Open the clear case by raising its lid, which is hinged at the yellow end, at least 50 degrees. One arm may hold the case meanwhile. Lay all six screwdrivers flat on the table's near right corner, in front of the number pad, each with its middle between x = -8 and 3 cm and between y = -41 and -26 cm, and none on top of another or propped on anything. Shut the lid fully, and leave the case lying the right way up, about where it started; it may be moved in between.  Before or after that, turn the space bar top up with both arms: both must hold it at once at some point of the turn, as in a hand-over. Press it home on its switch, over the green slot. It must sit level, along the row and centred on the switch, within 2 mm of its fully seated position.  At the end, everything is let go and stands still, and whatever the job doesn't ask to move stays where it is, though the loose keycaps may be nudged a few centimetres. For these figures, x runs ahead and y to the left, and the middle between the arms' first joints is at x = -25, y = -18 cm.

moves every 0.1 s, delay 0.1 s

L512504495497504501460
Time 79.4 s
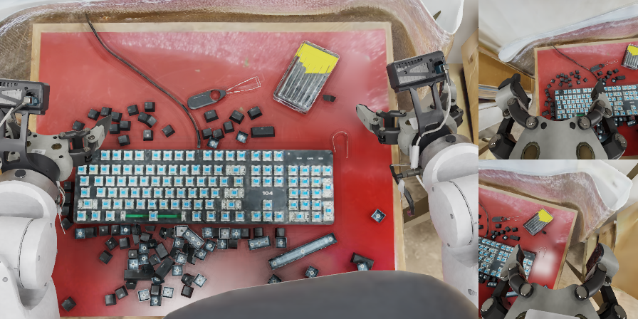C577 R555709325482558579597497525121e580702206 L435702314498557582600507498121e438698191

L525508489494509503460
L543513482490515504460
L554517477487519505460
L561517475487522506460
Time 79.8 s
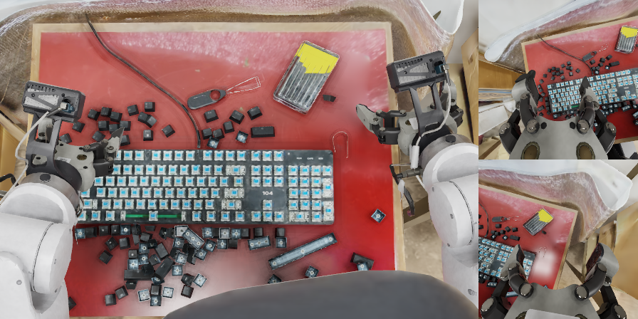C577 R555709325482558579597497525121e580702206 L447707308507566575598510482071e437698192

L562517475487522506460
L562518475486522506474
L563518475486522506488e489498531
L563518475487521507500e449483553
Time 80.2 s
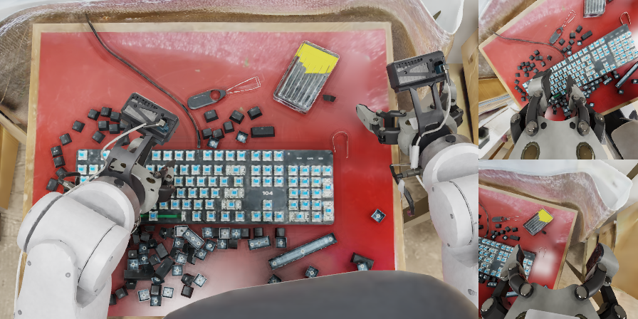C577 R555709325482558579597497525121e580702206 L476715296523582552585509447024e433696202

L559519474487522508500
L552522476489522511500
L553521478491519510500e496473565
L553522477493517510500
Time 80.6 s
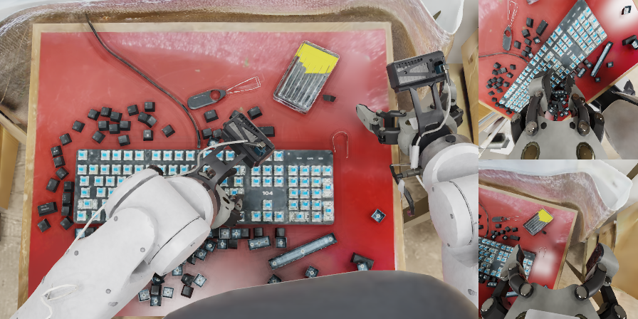C577 R555709325482558579597497525121e580702206 L497722287526591531568505427024e422689222

L554522478495516510500
L555523476494516510500e540484542
L553523477495515510500e547484536
L544522483496512509500
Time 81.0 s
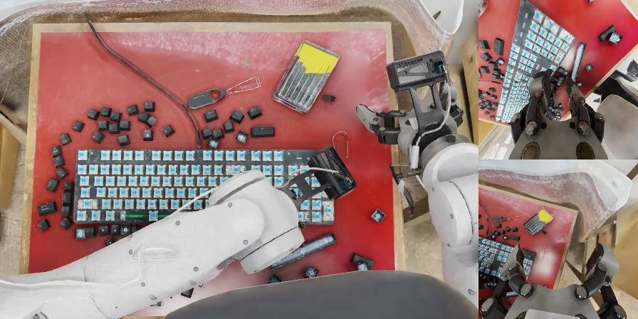C577 R555709325482558579597497525121e580702206 L521733277518597516547505412024e435682241

L536522485496509507500
L521521491497505505500e525490512
L510519495499502504500e513488513
L500511502501500503500
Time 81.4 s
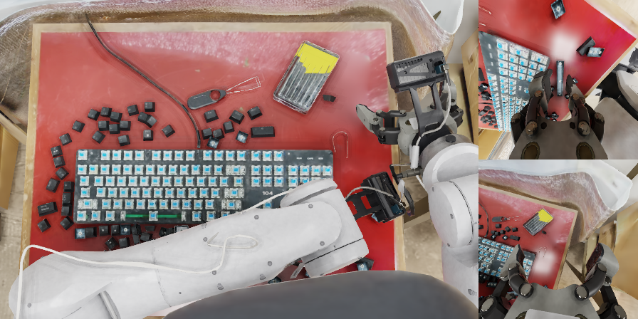C577 R555709325482558579597497525121e580702206 L531740272512599510540504408024e447679246

L500503500
hold
hold
L502505499499501503500
L504510499497501506500
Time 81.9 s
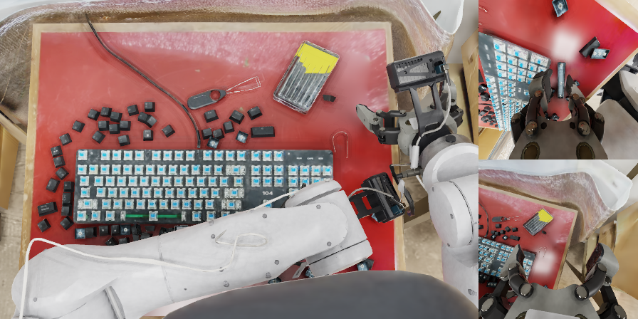C577 R555709325482558579597497525121e580702206 L531742273510599510540505408024e449677248

L506512498498501504500
L505510499e507488510
L502507499e501486513
L498505503
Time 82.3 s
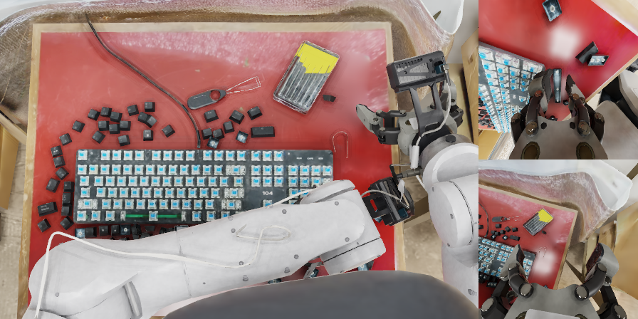C577 R555709325482558579597497525121e580702206 L533746272506600507539504408024e453675250

L499507501
L500505500
L501505499e502490508
L501506499e502488509
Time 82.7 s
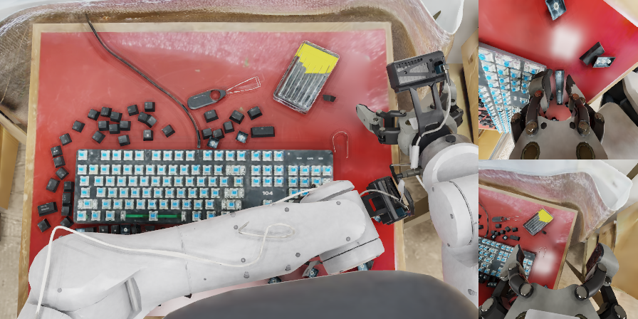C577 R555709325482558579597497525121e580702206 L534748271507600507539504408024e453673252

L498506503
L498506501
L500503500
Le502496503
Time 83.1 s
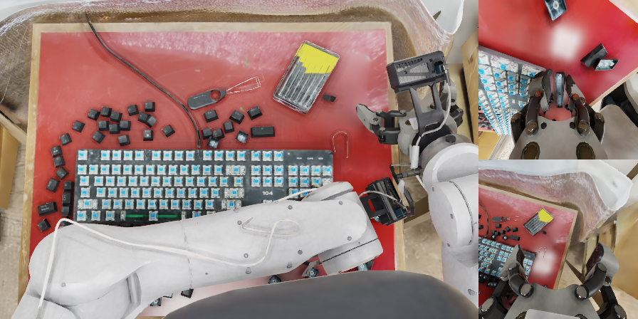C577 R555709325482558579597497525121e580702206 L533750272506599508539505408024e453671254

Le502496503
hold
hold
hold
